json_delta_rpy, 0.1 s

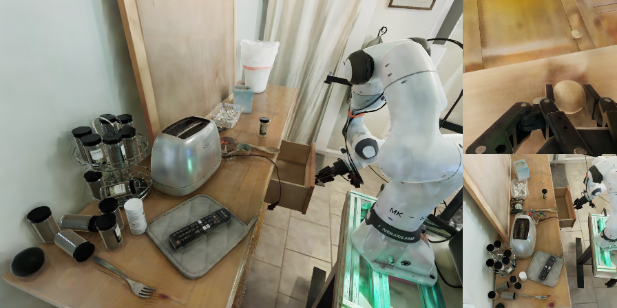R 227 -384 88, 69 26 -68, -15 97 21, 37. Camera 236 610 795, 36 -76 -54, -89 -45 5

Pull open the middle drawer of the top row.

{"arm": {"position": {"x": 0.6, "y": -0.2, "z": 0.0}, "grip": 0.00}}
